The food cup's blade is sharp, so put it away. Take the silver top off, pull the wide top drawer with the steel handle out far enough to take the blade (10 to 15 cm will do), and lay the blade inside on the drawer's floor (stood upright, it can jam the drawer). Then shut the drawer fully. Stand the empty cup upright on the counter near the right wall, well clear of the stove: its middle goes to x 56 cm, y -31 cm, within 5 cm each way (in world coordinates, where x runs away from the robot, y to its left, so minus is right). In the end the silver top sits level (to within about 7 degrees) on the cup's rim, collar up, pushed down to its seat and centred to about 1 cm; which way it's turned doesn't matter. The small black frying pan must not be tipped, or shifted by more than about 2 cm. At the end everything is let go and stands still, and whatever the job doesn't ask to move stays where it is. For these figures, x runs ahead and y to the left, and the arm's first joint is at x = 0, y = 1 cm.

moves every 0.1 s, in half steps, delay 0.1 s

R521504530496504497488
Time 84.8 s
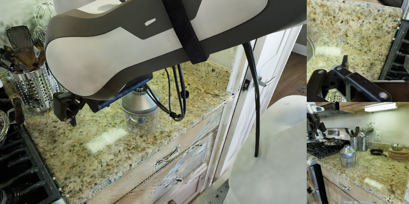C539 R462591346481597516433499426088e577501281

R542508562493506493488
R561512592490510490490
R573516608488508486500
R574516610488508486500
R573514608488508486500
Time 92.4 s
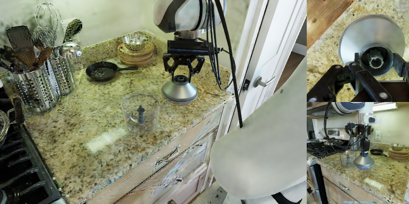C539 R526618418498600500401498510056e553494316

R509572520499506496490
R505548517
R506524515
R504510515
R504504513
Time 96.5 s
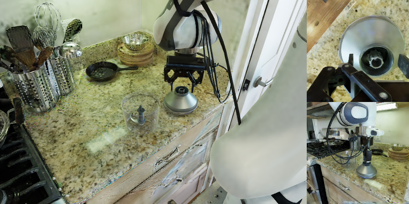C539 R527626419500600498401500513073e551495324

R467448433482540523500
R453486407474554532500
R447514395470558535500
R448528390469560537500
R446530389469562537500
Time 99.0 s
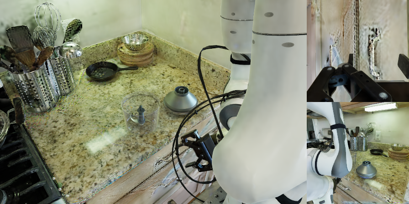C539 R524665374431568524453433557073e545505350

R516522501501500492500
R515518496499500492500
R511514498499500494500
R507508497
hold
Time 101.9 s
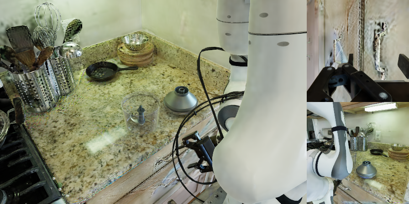C539 R526668373434571525451434557070e543506351

R474512524500500500460
R467518527498500500469
R463526524498498500479
R464536518496498499489
R467546515
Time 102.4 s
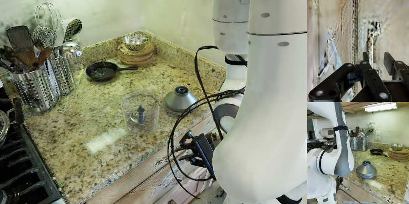C539 R521668378434570527452433556029e541507352

R468554511
R477548506
R483540503
R490532500
R492526501
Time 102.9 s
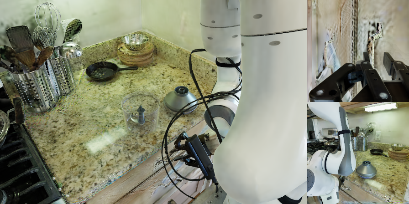C539 R518672379434571525451434557029e538510355

R491522503
R490518500
R492516499
R496510497
R498504500
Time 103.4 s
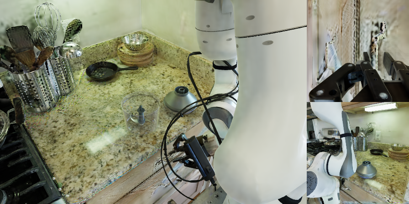C539 R517675379434571524451435557029e536512358

hold
R500494502
R500492500
R500492500
R500492500
R500494500
R500494500
R500494500
R500494500
R500494500
R500494498
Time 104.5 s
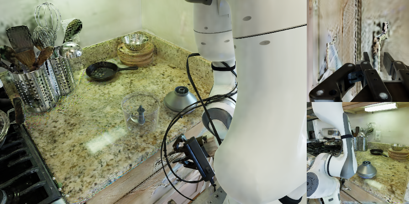C539 R517675379434571524451435558029e535513358

R502496498
R502496498
hold
hold
R504502501
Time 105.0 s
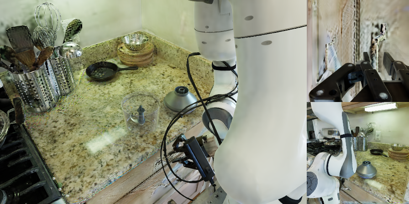C539 R516674379434571524451434557029e535512358

R504502501500500498472
R504502501500500498472
R504502501500500498475
R504502501500500498485
R501500504502500500490
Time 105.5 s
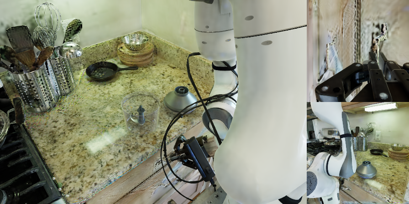C539 R517674378434571524451435558011e535512358

R501500504502500500490
R501500504502500500490
R501500504
R501500504
R501500504
R501500504
R501500504
R501500504
R519500483498500498490
R537500462493500493490
R555500440490500490490
R572500421488500488490
R585500407484498485490
R590500400482498485490
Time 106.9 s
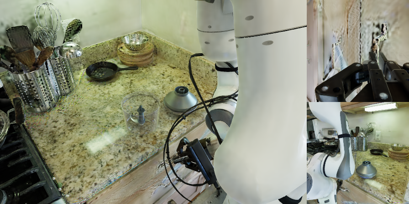C539 R521674373435573523450437559010e537512357

R572500421484498487490
R552500444488498490490
R522500479491498492490
R499500508495498493490
R494500513495496495490
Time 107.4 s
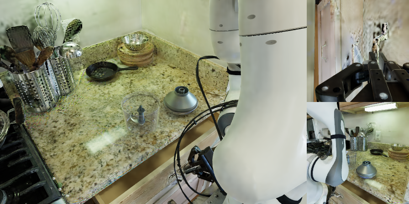C539 R529674364438576520448442562010e540510357

R494500513495498495490
R494500513495498495490
R494500513
R494500513
R494500513
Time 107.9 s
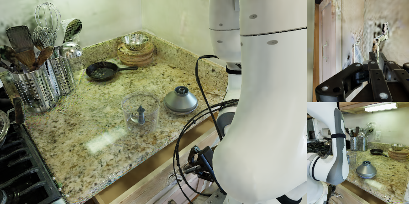C539 R529674364439577519447443562010e540510356

R494500513
R494500511
R496500510
R497500508
R499500506
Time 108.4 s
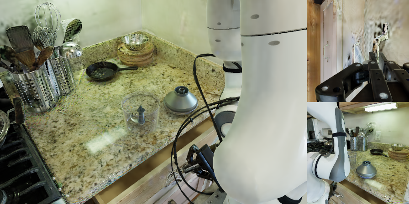C539 R528674365440578518446444563010e539509355

R499500504
hold
R502500502500500500523
R502500502500500500523
R502500502500500500522
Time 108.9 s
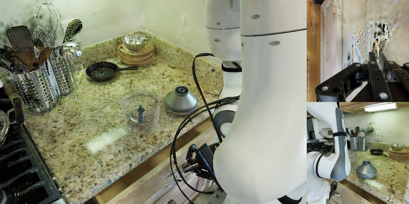C539 R528674367440578518446444563020e539509355

R504500490498500500512
R498498489
R496498489
R496498489
R496498489
R496498489
R496498489
R498498489
R497500491
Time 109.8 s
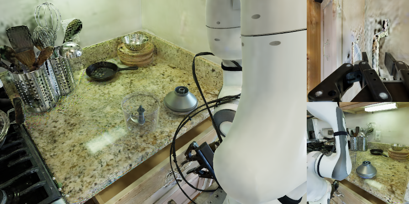C539 R528674367441579518446445563033e540508354

R510474492492496501500
R521450494482492499500
R537416506476492498500
R549390523474494496500
R545376542479496494500
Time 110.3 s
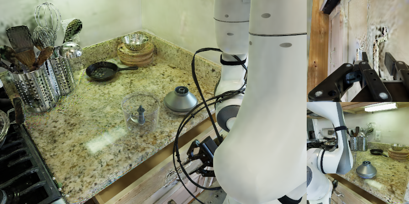C539 R531667364439580502442454567033e545503345

R541372556481498493500
R514408573494504489500
R492444584503510484500
R488478557504508487500
R493502527500502488500
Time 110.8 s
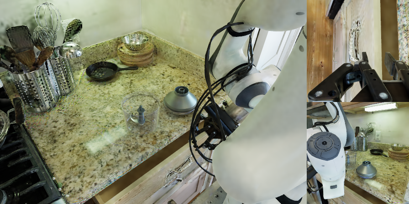C539 R533650376442581499441459570033e558495324

R504512515500500490500
R510512512499502492500
R512512512499502492500
R510512512499502492500
R507510509499502494500
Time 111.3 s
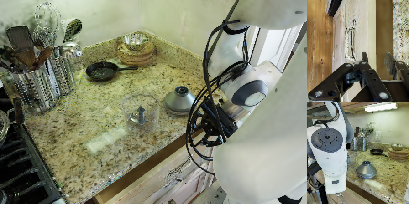C539 R533651377444583499440461570033e558494323

R503510509
R503508507
R503506505
R502504502
hold
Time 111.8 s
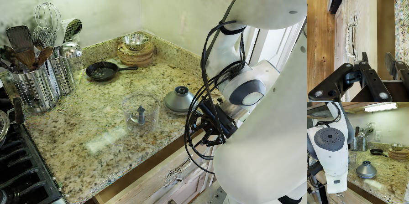C539 R534652378446584498440463571033e557495324

hold
hold
hold
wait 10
R498512500502498500518
R496526501502498502518
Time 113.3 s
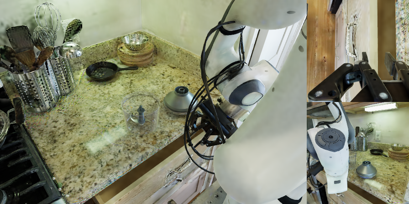C539 R533652378446584499440463571036e556495326

R496542501500498500515
R500556500498498500506
R499564504
R501568506494496499500
R509558495494496499500
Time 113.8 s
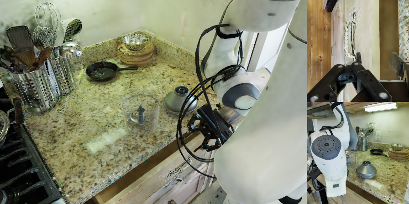C539 R532657379445583502442460570051e552497332

R519544485494496497500
R534528467485496491500
R544514455476496486500
R562508438467498480500
R577506420460498473500
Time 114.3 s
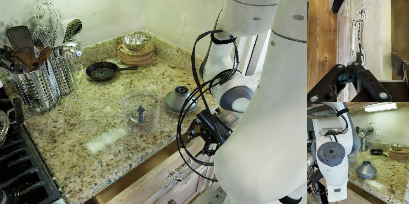C539 R535661376448585494438467572051e549499337

R587506409459500469500
R592506402459500467500
R574508422470502473500
R554510444481502480500
R534508465490502488500
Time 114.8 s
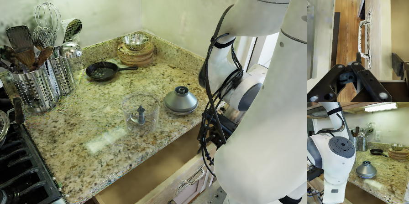C539 R545661365460588476435490575051e553497334

R522506477493502493500
R519504485495500493500
R517504485495500493500
R517504487497500495500
R517504487
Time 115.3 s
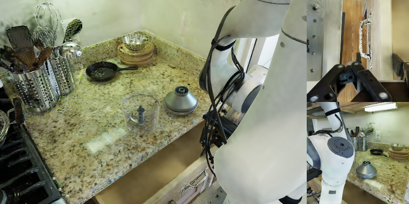C539 R546661363461589475435493576051e553497334

R514504488
R514504490
R509504493
R505502497
hold
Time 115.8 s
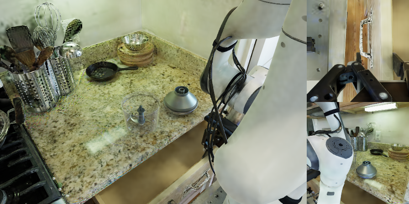C539 R548661362462589474435494576051e554497333

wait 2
R508500491
R515500484
R515500484
R510500488
R507500493
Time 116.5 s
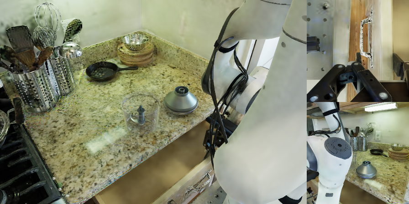C539 R549662360463589474435495576051e554497333

hold
hold
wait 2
R494476511
R488454522
R472420534504494503500
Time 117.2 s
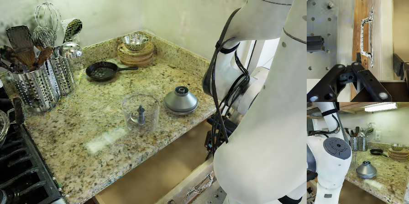C539 R551661360465589472433497575051e556496329

R452392541509488508500
R419374549514470513500
R394368551520456516500
R382370551522444516500
R380374548520438514500
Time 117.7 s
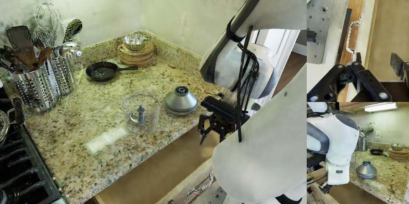C539 R541644368469591473419489558051e565494311

R380376548518434511500
R382378549519432509500
R388386550517428509500
R394394551517426509500
R418418543515426505500
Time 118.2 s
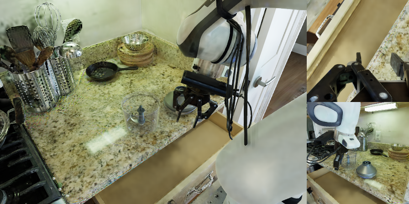C539 R522624378474594476404479519051e570495300

R437440534514424502500
R453458526512424500500
R460468521511422498500
R464474522511422498500
R464478522511422496500
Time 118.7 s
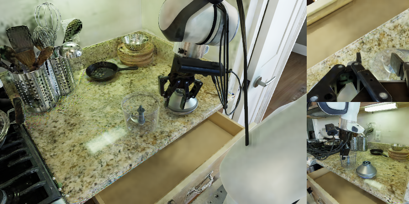C539 R515616385484597481406479473051e570495302

R463480524511422496500
R463482524511422496500
R463484526513422496500
R463484526513422496500
R461488526515424496500
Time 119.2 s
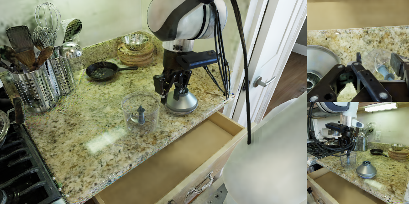C539 R513614390494599487428486432051e569494304

R457490527515424496500
R453492524517424497500
R452494522517424497500
R435498521514422498500
R421504521511422498500
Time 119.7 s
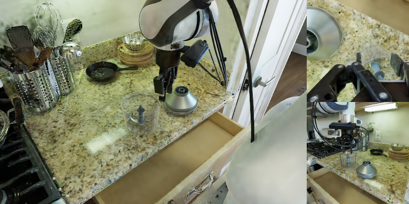C539 R509613394499600498465497406051e567494306

R388518511507424497500
R361530504503428496500
R384528502499448496500
R416522502496468497500
R449512503494484499500
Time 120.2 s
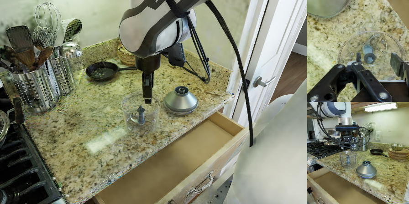C539 R494616395501600502501502400051e562494312

R465502504494490501500
R468496499495494503500
R468496497495494503500
R472498495496496501500
R479502494
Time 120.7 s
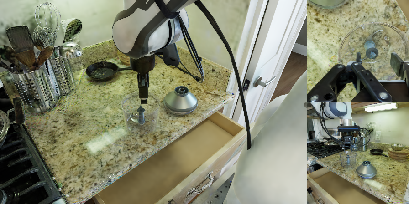C539 R491616396499600502505502400051e558493314

R489502494
R497502495
R503500496
R505498497
R505496497
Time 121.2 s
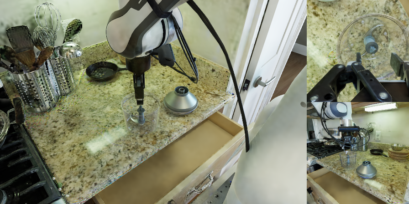C539 R489617395500600501505500400051e556493315

R505496497
R502498498
R502498498
hold
hold
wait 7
